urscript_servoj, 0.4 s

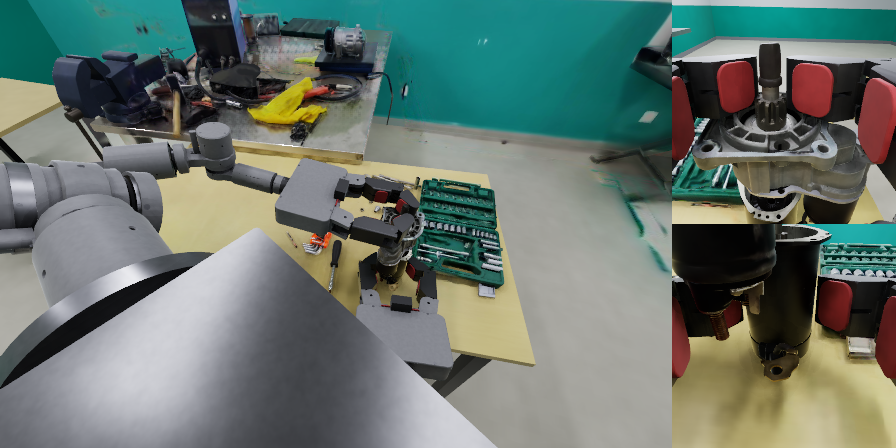R joints 121 -109 -19 62 -46 -60 -78, 527 240 66, 78 58 -25, 59 -81 -1, 38. L joints -57 -29 79 -121 -145 37 93, 529 220 232, 50 -86 -12, -87 -50 -3, 2. Torso joints 476. Base. Head 46 48. Camera 118 44 690, 47 48 -75, 71 -70 0
servoj([2.1111, -1.9062, -0.3326, 1.0774, -0.7987, -1.0508, -1.3609]) # right
rq_move(164) # right
servoj([-0.9871, -0.4984, 1.3740, -2.1132, -2.5329, 0.6466, 1.6147]) # left
rq_move(249) # left
set_torso([0.476])
set_base([0.000, 0.000, 0.0000])
set_head([0.7982, 0.8426])

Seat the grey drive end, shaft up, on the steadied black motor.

rq_move(187) # right
servoj([-0.9983, -0.5081, 1.3977, -2.1037, -2.5271, 0.6463, 1.6280]) # left
rq_move(255) # left
